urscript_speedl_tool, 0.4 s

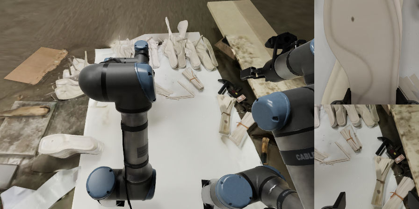R 374 499 443, 0 87 49, 100 2 -4, 88. L -75 910 754, 1 100 0, 94 -1 34, 63. Camera 929, 1 84 54, 100 -1 0

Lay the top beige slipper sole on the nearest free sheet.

speedl(in_tool([0.000, 0.000, 0.000, 0.00, 0.00, 0.00]), a=5) # right
rq_move(0) # right
speedl(in_tool([-0.060, -0.040, -0.071, -0.01, -0.01, 0.00]), a=5) # left
rq_move(123) # left
